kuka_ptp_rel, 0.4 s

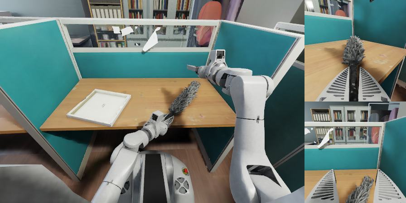R joints -74 -3 5 -131 3 -67 3, 451 -263 280, 97 0 -26, 0 -100 0, 119. L joints 98 -5 17 -101 15 14 -23, 301 -103 22, 76 -59 -28, -61 -79 0, 26. Base. Camera -230 25 561, 78 -2 -62, -1 -100 2

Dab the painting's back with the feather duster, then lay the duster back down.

L: PTP_REL {A1 0.00, A2 -0.07, A3 0.02, A4 0.01, A5 -0.06, A6 -0.06, A7 0.48}
L: GRIP(0.0)
